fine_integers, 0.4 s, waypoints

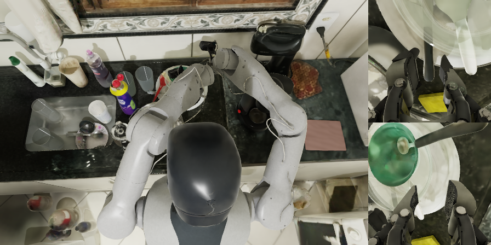R 608 -78 139, 32 36 -88, 15 -93 -33, 38. L 493 24 107, 13 26 -96, 38 -90 -19, 26. Camera 1 28 1105, 35 -1 -94, -4 -100 -1
60763,-7831,13931,-27397,-1265,-4943,3811,49315,2420,10739,-28481,-5493,-2648,2593

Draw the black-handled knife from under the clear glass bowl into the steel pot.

61976,-6090,9963,-27405,-1228,-4934,3218,49630,3454,7206,-28491,-5377,-2665,2478
